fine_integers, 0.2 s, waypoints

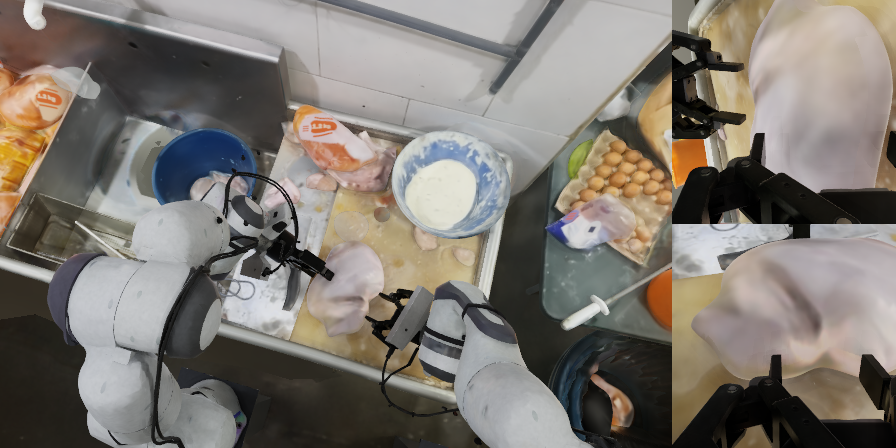R 335 -18 332, 21 74 -65, 96 -28 -1, 60. L 374 124 325, -21 -82 -54, 11 53 -84, 88. Camera 154 30 1518, 29 8 -95, 27 -96 0
33490,-1837,33208,-19683,-14769,-9061,5954,37426,12393,32538,-3049,-26245,14348,8817

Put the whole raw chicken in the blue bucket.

33516,-1605,32202,-19465,-14943,-9137,5957,37902,12040,32054,-3455,-26216,14505,8815
